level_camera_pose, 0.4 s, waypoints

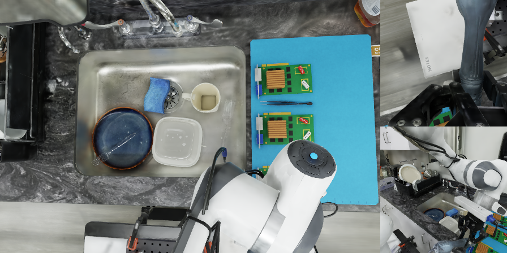R 65 734 -180, -14 86 -50, -95 2 31, 34. Camera 865, -13 99 8, 99 13 0
R516683205486586450405502531034

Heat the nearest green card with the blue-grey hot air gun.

R536681205495580440401505514000
